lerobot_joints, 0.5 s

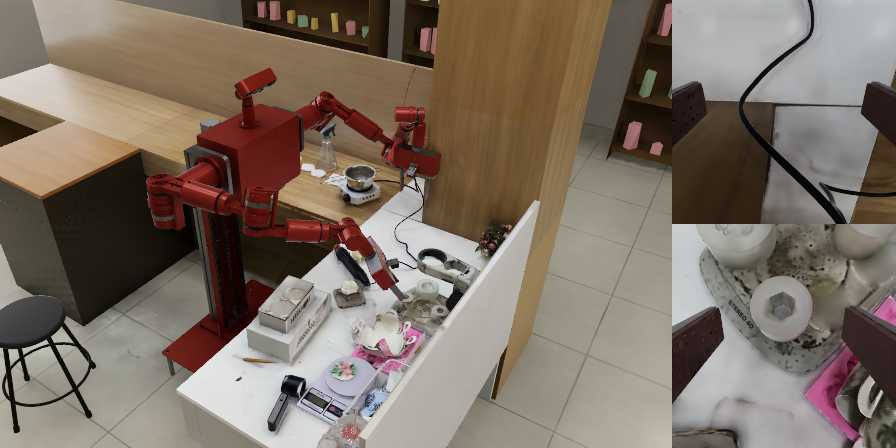R joints -1 97 -17 -42 100 46 4, 583 -25 97, 38 38 -84, 70 -71 0, 71. L joints -141 -65 122 -111 -62 133 33, 401 409 166, 0 -2 -100, -100 -3 0, 94. Camera 1216 -1296 1299, -46 68 -56, 83 56 0
{"right_j1.pos": -1.3, "right_j2.pos": 96.9, "right_j3.pos": -16.7, "right_j4.pos": -41.6, "right_j5.pos": 99.9, "right_j6.pos": 45.6, "right_j7.pos": 3.8, "right_grip.pos": 75, "left_j1.pos": -140.6, "left_j2.pos": -64.7, "left_j3.pos": 121.7, "left_j4.pos": -111.3, "left_j5.pos": -61.9, "left_j6.pos": 132.8, "left_j7.pos": 32.6, "left_grip.pos": 100}

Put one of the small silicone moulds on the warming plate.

{"right_j1.pos": -5.7, "right_j2.pos": 99.1, "right_j3.pos": -15.9, "right_j4.pos": -35.7, "right_j5.pos": 99.6, "right_j6.pos": 43.1, "right_j7.pos": -0.4, "right_grip.pos": 75, "left_j1.pos": -140.6, "left_j2.pos": -64.7, "left_j3.pos": 121.7, "left_j4.pos": -111.3, "left_j5.pos": -61.9, "left_j6.pos": 132.8, "left_j7.pos": 32.6, "left_grip.pos": 100}
